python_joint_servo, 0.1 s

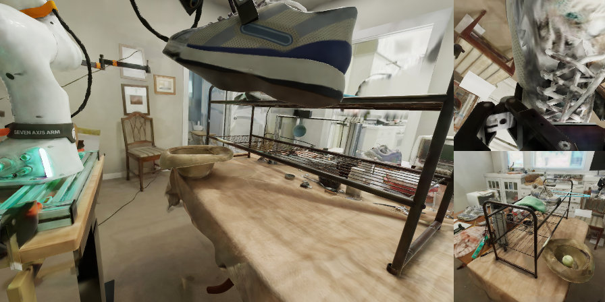R joints -23 -15 -26 -138 -34 148 21, 355 -439 377, 16 -45 -88, 73 65 -20, 72. Camera 190 -673 275, 47 86 -21, 88 -47 5
arm.servo_j([-0.399, -0.267, -0.446, -2.408, -0.586, 2.587, 0.375])
arm.gripper.move(0.072)

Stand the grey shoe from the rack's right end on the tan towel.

arm.servo_j([-0.503, -0.275, -0.365, -2.503, -0.790, 2.645, 0.710])
arm.gripper.move(0.033)
